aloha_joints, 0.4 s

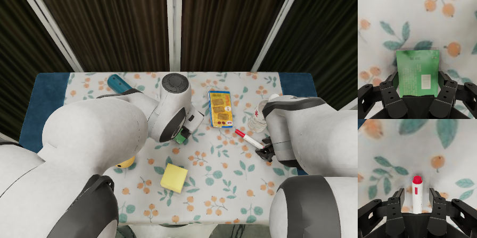R joints 17 19 -28 -143 71 152 7, 450 -332 24, 20 27 -94, -80 60 0, 42. L joints -25 31 -2 -119 3 150 53, 516 -18 20, 0 0 -100, -79 61 1, 64. Camera 188 -31 876, 40 0 -92, 0 -100 0
[-0.439, 0.540, -0.038, -2.084, 0.046, 2.617, 0.924, 0.76, 0.301, 0.336, -0.482, -2.497, 1.240, 2.660, 0.129, 0.49]

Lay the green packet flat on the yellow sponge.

[-0.472, 0.277, -0.049, -2.277, 0.034, 2.550, 0.814, 0.28, 0.301, 0.336, -0.482, -2.497, 1.240, 2.660, 0.129, 0.49]
